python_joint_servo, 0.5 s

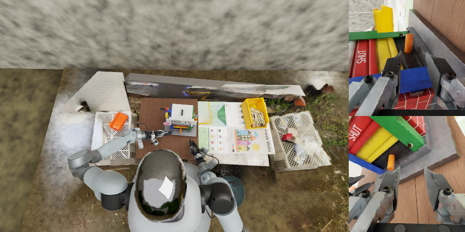R joints -107 66 19 114 59 5 -6, 311 -147 75, 87 33 -36, -3 -70 -72, 30. L joints 29 -40 47 -83 64 -28 -29, 370 7 67, 19 -95 -26, -2 26 -96, 29. Camera 63 -34 1337, 33 1 -94, 3 -100 0
right.servo_j([-1.860, 1.143, 0.339, 1.981, 1.026, 0.092, -0.103])
right.gripper.move(0.030)
left.servo_j([0.513, -0.700, 0.819, -1.450, 1.122, -0.486, -0.502])
left.gripper.move(0.029)

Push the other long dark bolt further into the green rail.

right.servo_j([-1.860, 1.146, 0.342, 1.982, 1.025, 0.091, -0.103])
left.servo_j([0.513, -0.701, 0.819, -1.452, 1.123, -0.487, -0.504])
left.gripper.move(0.030)
